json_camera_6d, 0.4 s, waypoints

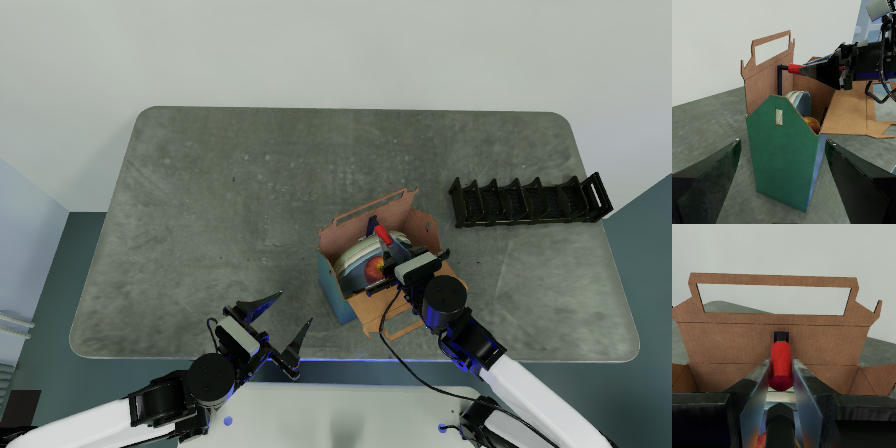R 99 34 747, -42 -69 59, 90 -39 20, 18. L -76 151 682, 63 -57 53, 76 59 -28, 69. Camera 959, 2 -44 -90
{"right": {"position": [0.099, 0.034, 0.747], "rotation": [-0.092, -0.613, -0.785, 0.901, -0.387, 0.196], "gripper": 0.018}, "left": {"position": [-0.076, 0.151, 0.682], "rotation": [0.153, -0.575, -0.804, 0.761, 0.587, -0.275], "gripper": 0.069}}

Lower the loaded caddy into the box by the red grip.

{"right": {"position": [0.098, 0.037, 0.755], "rotation": [-0.091, -0.601, -0.794, 0.900, -0.392, 0.194], "gripper": 0.000}, "left": {"position": [-0.076, 0.151, 0.682], "rotation": [0.154, -0.575, -0.803, 0.759, 0.589, -0.276], "gripper": 0.070}}
